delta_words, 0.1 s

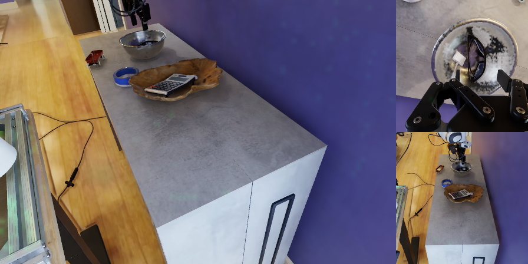R -254 306 1052, -2 99 12, -71 -10 69, 69. Camera 432, -4 64 77, 100 6 0

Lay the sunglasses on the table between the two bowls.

R left 6 up 1 away 7 tipnear 2 ccw 1 tipright 3 close 1
